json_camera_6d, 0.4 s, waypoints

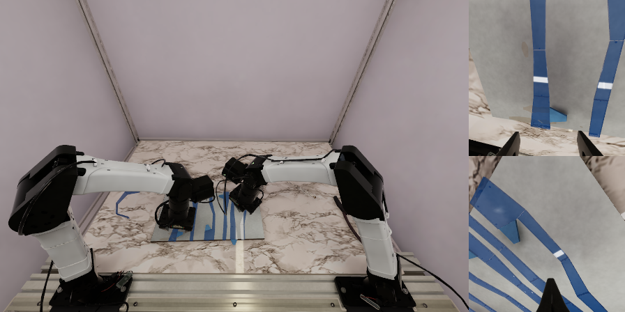R 24 204 706, -18 68 71, 74 57 -36, 0. L -195 248 631, -23 75 62, 97 16 16, 55. Camera 647, 2 -77 -64
{"right": {"position": [0.024, 0.204, 0.706], "rotation": [0.653, -0.460, 0.601, 0.736, 0.573, -0.361], "gripper": 0.000}, "left": {"position": [-0.195, 0.248, 0.631], "rotation": [-0.022, -0.641, 0.767, 0.973, 0.162, 0.163], "gripper": 0.055}}

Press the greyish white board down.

{"right": {"position": [0.024, 0.206, 0.708], "rotation": [0.655, -0.459, 0.600, 0.736, 0.570, -0.365], "gripper": 0.000}, "left": {"position": [-0.194, 0.250, 0.632], "rotation": [-0.034, -0.639, 0.768, 0.974, 0.150, 0.168], "gripper": 0.055}}
